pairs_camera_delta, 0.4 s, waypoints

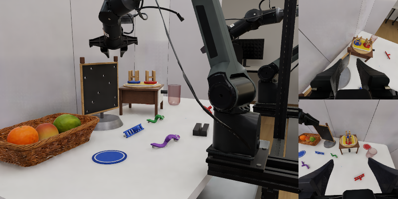R 231 -209 1151, -82 49 28, 22 -17 96, 100. L -126 -169 1005, -6 40 91, 99 -7 10, 40. Camera 282, 0 -98 -18

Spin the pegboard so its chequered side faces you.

R: position x=+0 y=+0 z=+0 rotation rx=-0.1 ry=+0.0 rz=+0.1 | L: position x=-3 y=-11 z=+17 rotation rx=+3.6 ry=+1.0 rz=+3.6 grip=-1
